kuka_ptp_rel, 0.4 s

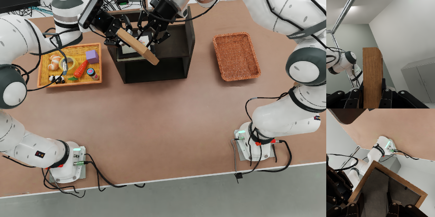R joints -10 13 52 -96 57 100 41, 331 24 488, -58 70 -42, -44 -70 -55, 42. L joints -28 12 2 -106 -86 63 140, 316 68 525, -75 -64 16, -64 66 -38, 29. Camera -145 -13 1113, 30 -2 -95, -11 -99 -1

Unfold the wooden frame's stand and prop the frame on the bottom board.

R: PTP_REL {A1 -1.07, A2 -8.70, A3 -1.51, A4 -2.18, A5 -0.86, A6 2.14, A7 2.17}
R: GRIP(1.4)
L: PTP_REL {A1 0.11, A2 -4.29, A3 0.00, A4 -6.26, A5 -2.53, A6 3.34, A7 -3.78}
L: GRIP(0.1)
